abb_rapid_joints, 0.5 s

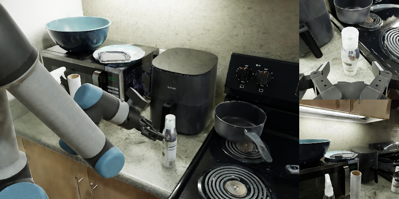R joints -206 -87 149 -201 -100 8, 453 -113 107, 60 -47 -64, -62 -79 0, 83. Camera -247 -422 648, 79 37 -48, 43 -90 0
MoveAbsJ [-205.5,-86.9,148.7,-201.0,-99.6,8.4], vmax, fine, tool0;
g_MoveTo 83.2;

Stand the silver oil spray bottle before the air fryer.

MoveAbsJ [-207.5,-73.2,143.7,-210.1,-98.0,7.0], vmax, fine, tool0;
g_MoveTo 83.4;
